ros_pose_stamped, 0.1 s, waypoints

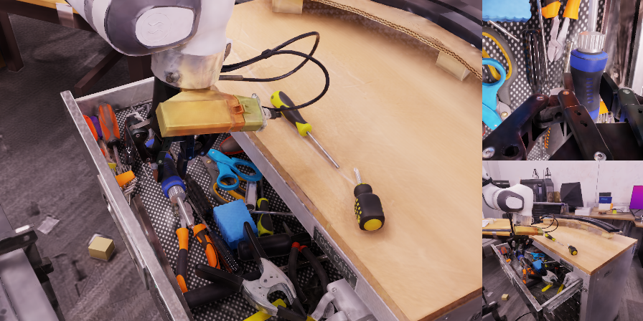R 421 86 -42, -21 3 -98, -97 14 21, 32. Camera 189 -477 539, 39 62 -68, 85 -53 0
pose: {position: {x: 0.4211, y: 0.0862, z: -0.0420}, orientation: {x: 0.651, y: -0.752, z: -0.081, w: 0.069}}
gripper: {position: 0.0321}

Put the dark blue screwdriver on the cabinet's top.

pose: {position: {x: 0.4191, y: 0.0874, z: -0.0431}, orientation: {x: 0.651, y: -0.752, z: -0.079, w: 0.069}}
gripper: {position: 0.0005}
